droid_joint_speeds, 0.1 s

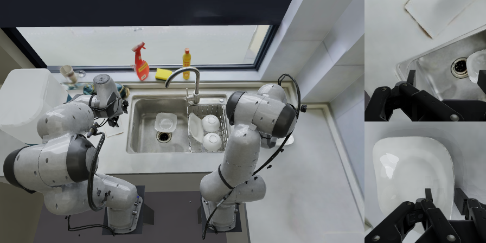R joints 0 24 -38 -140 -94 168 53, 365 -582 245, 4 -56 -83, -6 82 -56, 40. L joints -17 -13 21 -152 8 137 112, 405 276 382, -3 0 -100, 91 -42 -2, 89. Camera -147 -45 1421, 46 -1 -89, -2 -100 1

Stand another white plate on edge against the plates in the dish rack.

[0.00, 0.00, 0.00, 0.00, 0.00, 0.00, 0.00, 0.55, 0.18, 0.02, 0.17, 0.07, 0.01, -0.02, -0.06, 0.00]
